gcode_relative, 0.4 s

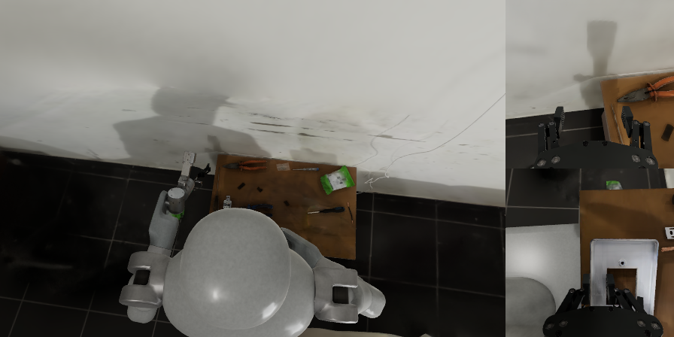R 157 38 36, 6 68 -74, 100 -7 2, 20. L 453 230 186, 78 -13 -61, -16 -99 0, 69. Camera 38 -24 1435, 31 2 -95, 7 -100 0

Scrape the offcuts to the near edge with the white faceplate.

T1 G91 G1 X-2.3 Y-45.7 Z-1.3 A-0.5 B-0.3 C-5.0 S0.0
